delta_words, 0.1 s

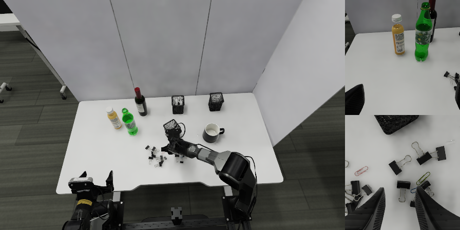R -4 942 373, -2 95 30, 100 0 7, 33. L -320 771 199, -4 46 88, 100 4 3, 99. Camera 1040, -2 85 53, 100 2 0

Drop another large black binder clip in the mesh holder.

R right 6 down 26 near 9 tipnear 1 cw 6 tipright 1 open 1 L right 0
